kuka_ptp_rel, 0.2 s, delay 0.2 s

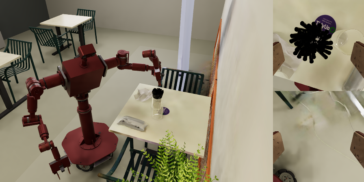R joints 119 -75 -86 -76 19 53 -8, 473 -413 -217, 42 0 -91, -1 -100 -1, 74. L joints -21 38 -48 -111 -86 135 -105, 475 553 302, 13 17 -98, 81 -59 0, 74. Base. Head 0 44. Camera 1603 -529 1266, -66 49 -56, 59 81 0

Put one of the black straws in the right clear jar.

SET_head({pan 9.09, tilt 3.04})
